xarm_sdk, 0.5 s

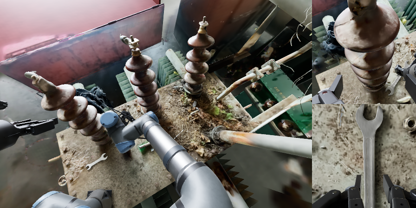R 403 153 33, 0 0 -100, -62 -79 0, 34. L 373 342 436, 51 -1 -86, 2 -100 2, 87. Camera 250 -44 857, 39 -3 -92, -3 -100 2
right.set_servo_cartesian([403.1, 153.1, 32.6, -179.8, 0.0, -38.1])
right.set_gripper_position(330)
left.set_servo_cartesian([372.6, 341.6, 435.9, 178.8, -30.7, 1.6])
left.set_gripper_position(845)

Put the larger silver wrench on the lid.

right.set_servo_cartesian([407.2, 153.5, 13.6, -179.6, 0.0, -38.0])
right.set_gripper_position(298)
